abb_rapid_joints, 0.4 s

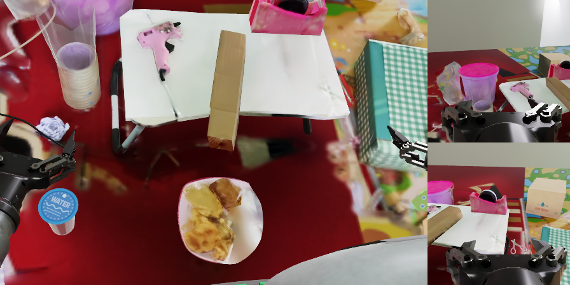R joints -89 76 53 124 12 -32 -26, 438 -309 383, 89 18 -42, 20 -98 0, 97. L joints 97 -71 -58 -117 -23 12 29, 424 340 394, 93 -24 -27, -24 -97 1, 97. Camera 3 205 1080, 49 -17 -86, -9 -99 15
T_ROB_R: MoveAbsJ [-88.8,76.4,53.4,123.8,11.6,-31.8,-26.4], vmax, fine, tool0;
T_ROB_R: g_MoveTo 96.6;
T_ROB_L: MoveAbsJ [96.8,-71.3,-57.8,-116.5,-23.0,11.6,28.5], vmax, fine, tool0;
T_ROB_L: g_MoveTo 96.6;

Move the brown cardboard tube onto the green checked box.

T_ROB_R: MoveAbsJ [-79.3,50.1,26.8,127.5,48.5,-41.5,21.6], vmax, fine, tool0;
